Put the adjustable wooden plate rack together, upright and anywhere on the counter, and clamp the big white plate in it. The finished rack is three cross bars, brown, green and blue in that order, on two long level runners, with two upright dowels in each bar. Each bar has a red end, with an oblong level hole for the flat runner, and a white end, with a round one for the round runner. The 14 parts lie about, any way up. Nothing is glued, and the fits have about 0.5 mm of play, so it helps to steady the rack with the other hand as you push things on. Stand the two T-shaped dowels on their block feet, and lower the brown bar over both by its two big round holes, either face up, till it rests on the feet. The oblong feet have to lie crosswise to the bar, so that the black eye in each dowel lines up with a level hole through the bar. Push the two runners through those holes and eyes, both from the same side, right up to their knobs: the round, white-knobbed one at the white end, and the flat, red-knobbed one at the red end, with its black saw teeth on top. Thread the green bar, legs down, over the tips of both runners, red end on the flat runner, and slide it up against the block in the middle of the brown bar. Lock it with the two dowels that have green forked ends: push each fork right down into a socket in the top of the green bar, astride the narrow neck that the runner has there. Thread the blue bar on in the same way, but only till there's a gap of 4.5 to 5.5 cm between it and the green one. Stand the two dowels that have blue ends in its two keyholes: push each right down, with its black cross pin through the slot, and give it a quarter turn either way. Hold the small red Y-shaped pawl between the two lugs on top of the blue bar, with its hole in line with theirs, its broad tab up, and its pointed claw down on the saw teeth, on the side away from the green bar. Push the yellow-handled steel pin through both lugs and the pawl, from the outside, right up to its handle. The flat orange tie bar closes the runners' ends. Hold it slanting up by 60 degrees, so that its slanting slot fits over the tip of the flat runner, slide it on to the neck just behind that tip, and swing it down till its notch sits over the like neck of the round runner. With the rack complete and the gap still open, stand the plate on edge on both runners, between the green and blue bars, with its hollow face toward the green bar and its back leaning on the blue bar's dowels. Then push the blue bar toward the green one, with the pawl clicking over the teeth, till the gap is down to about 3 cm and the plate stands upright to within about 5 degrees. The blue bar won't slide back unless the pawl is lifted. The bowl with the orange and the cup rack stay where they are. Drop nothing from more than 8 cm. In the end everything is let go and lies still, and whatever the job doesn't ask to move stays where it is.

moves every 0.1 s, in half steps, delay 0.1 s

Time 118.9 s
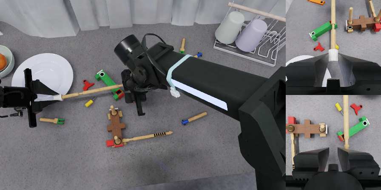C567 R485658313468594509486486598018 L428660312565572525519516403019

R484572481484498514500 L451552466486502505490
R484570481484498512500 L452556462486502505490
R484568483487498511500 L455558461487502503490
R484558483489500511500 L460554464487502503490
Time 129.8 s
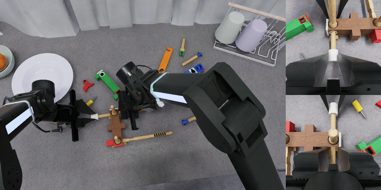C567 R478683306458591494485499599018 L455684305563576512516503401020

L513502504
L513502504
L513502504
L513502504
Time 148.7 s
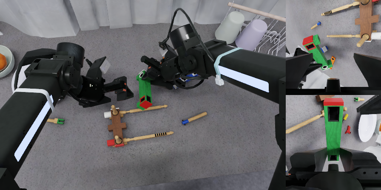C567 R503652324440579512422439517026 L482647309560579513420559514088

R553500473516488463490 L484496489539530494500
R553508475518486464490 L484498489539530494500
R553522475518486464490 L484500491538532496500
R554530478518488464490 L484502491538532496500
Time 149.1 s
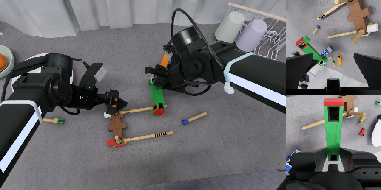C567 R512653319458589517410457504026 L478647306565574518427555540088

R553544481520488464490 L484506489539532494500
R550550485522488465490 L483508487539532494500
R544558489519488468490 L484510489537530496500
R541560493518490472490 L486510490535528495500
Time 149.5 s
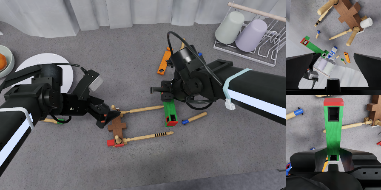C567 R521662314476594524403477493026 L474650302570568520437546563088

R532550496517492478490 L491508493528522495500
R528552495514494479490 L490516491526522495500
R528558495514494479490 L489522489530526496500
R524546496511496484490 L492516490522520496500
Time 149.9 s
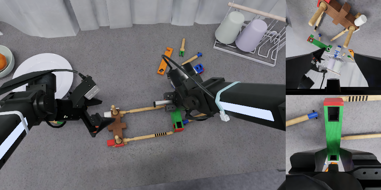C567 R527673312487594530401490487026 L472653300574563521448535578088

R519536499510496488490 L491518489526522495500
R516534502509496490490 L489524487531526494500
R513526499505498491490 L482538483533528495500
R508508500504500495490 L484542483535530493500
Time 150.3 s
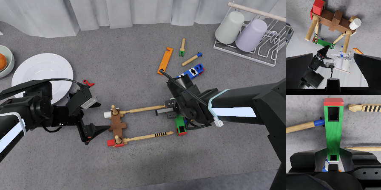C567 R529680311491594533401496484026 L469659297578559520461522589088

R505498504 L488544484535530493500
R506498502 L488548482533530493500
R506498500 L494526490522518496500
R506498502 L502522494516512494500
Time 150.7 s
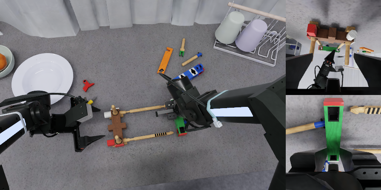C567 R529680312491594534401497484026 L466668294582554517476506597088

R504498501 L509524496514510495500
L509528496512510495500
L511520499507506496500
L515516500504504495500
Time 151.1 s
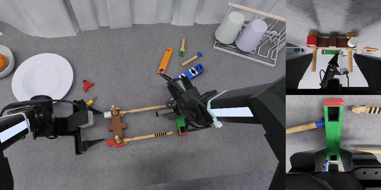C567 R530680312492593535401497485026 L467674293584552516482499598088

L514512502
L513510499
L510508501
L510508501
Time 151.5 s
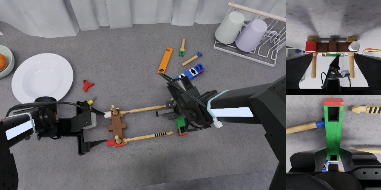C567 R530680312492593535401498485026 L468676293584552516483497599088

L511508499
L509506498
L505508497
L504508495
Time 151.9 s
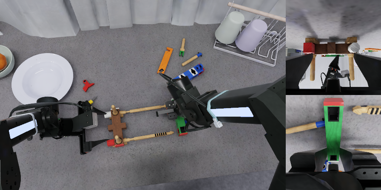C567 R530680312492593535401498485026 L469677294585550516483497598088

L501506496
L501506496
L501506496
L501506496
L501506496
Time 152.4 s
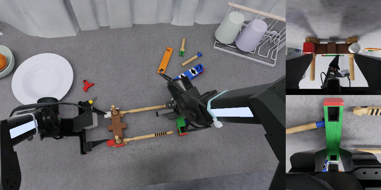C567 R530680312492593535401498485026 L469677294585550516483498598088

L501506496
L501504496
L499504498
L499504498
hold
R494502498
R488502497
R488502497
R488504499
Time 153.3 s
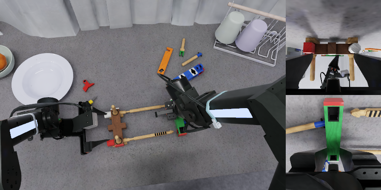C567 R528680312492593535401498484026 L469677294585550516482498598088

R488508499
R488508499
R494504500
hold
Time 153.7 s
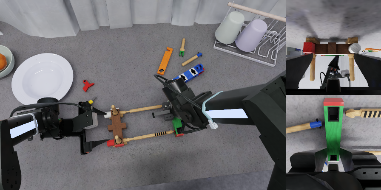C567 R527681312492593535401498484026 L469677294585550516482498598088

hold
hold
hold
hold
hold
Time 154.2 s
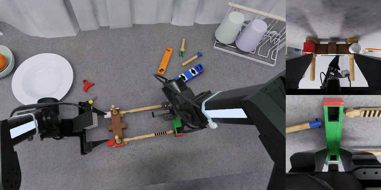C567 R527681312492593535401498485026 L469677294585550516482499598088

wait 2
R494500498
R490500497
R488500497
R488500497
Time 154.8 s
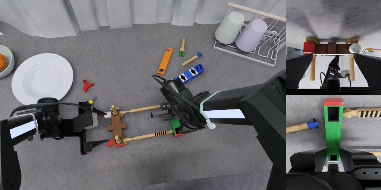C567 R525681311492593535401498484026 L469677294585550516482499598088

R494500498
R494500498
R494500498
R496502499
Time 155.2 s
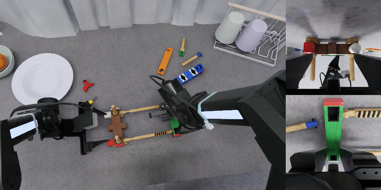C567 R525681311493593535401499485026 L469677294585550516482499598088

hold
hold
hold
hold
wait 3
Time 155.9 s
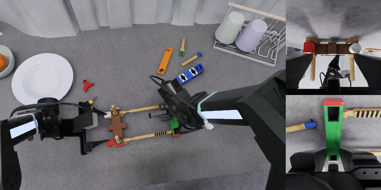C567 R524681311492593535401498485026 L469677294585550516482499598088

L500494500
L500488500
L492488498
L486488498
L481490501
L480494505507498498500
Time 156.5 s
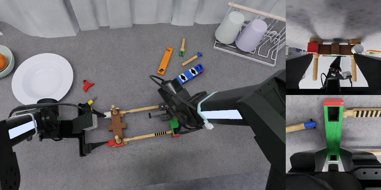C567 R524681311492593535401497485026 L467678291584553514483501599088

L489498509508498494500
L501492513507498490500
L503490513507498490500
L505488518509498490500
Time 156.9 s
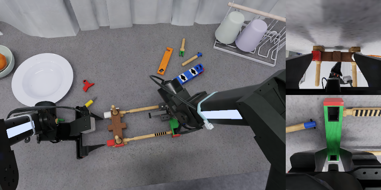C567 R524681311492593535401497485026 L466682290582555513484501599088

L507490519510498488500
L510488517508496488500
L508480517508496488500
L508474517508498488500
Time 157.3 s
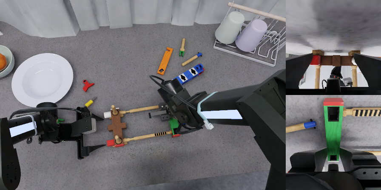C567 R524681311492593535401497485026 L466684291582555514484499599088

L506474514506498487500
L506474514506498487500
L506474514506496487500
L505478512505498489500
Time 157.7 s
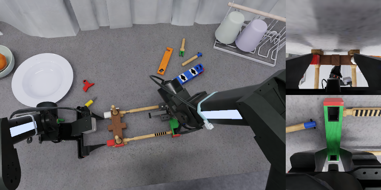C567 R524681311492593535401497485026 L466683291584553515483499599088

L504484509504498495500
L500490506
L501494504
hold
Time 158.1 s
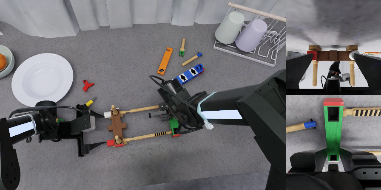C567 R524681311492593535401498485026 L466681292585551516483498598088

hold
R496500499
R492500498
R488500497498502499490
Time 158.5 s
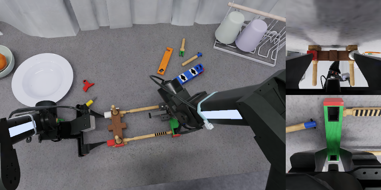C567 R524681311493593535401498485026 L466681293585551516482498598088

R485500496
R483500495
R483502495
R483502495
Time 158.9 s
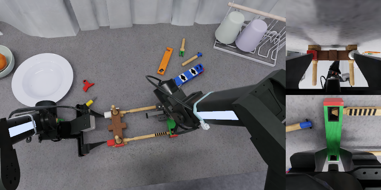C567 R521681311493594534401498485026 L467681293585551516482498598088

R484500498
R485500496
R485500496
R483500495
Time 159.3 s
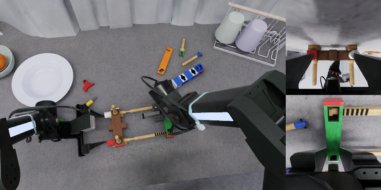C567 R518681310493594534401498485026 L467681293585551516482498598089

R482500497
R485500496
R485500496
R485500496
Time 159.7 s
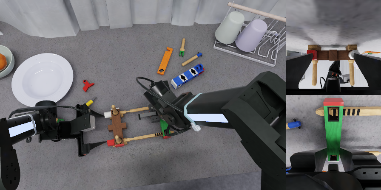C567 R516681310493594534401498485026 L467681293585551516482498598089

R485502496
R485502496
R485500496
R483500495
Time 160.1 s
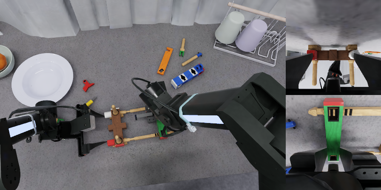C567 R513681309493594534401498485026 L467681293585551516482498598089

R483500495
R485500496
R485500496
R485500496
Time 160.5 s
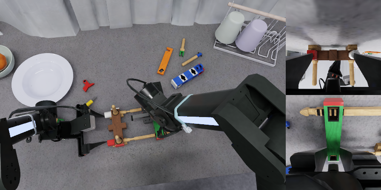C567 R510681309493594534401498485026 L467681293585551516482498598089

R485500496
R485500496
R485502496
R485500496
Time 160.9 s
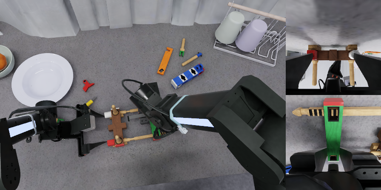C567 R507681308493594534401498485026 L467681293585551516482498598089

R485500496
R485500496
R485502496
R485502496
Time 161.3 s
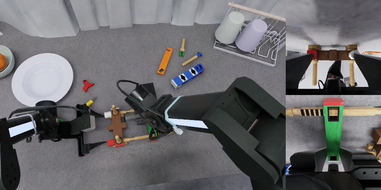C567 R504681308493594534401498485026 L467681293585551516482498598089

R485500496
R485500496499502502490
R485500496
R485500496
